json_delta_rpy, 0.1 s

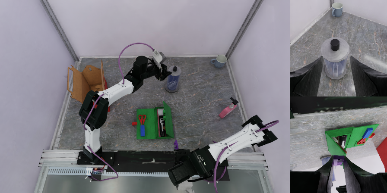R 8 -123 157, 25 23 -94, -4 97 22, 17. L 444 -94 233, 49 -86 -13, -87 -49 1, 50. Camera -153 -5 970, 50 4 -87, 2 -100 -4

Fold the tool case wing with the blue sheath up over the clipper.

{"right": {"grip": 0.00}}
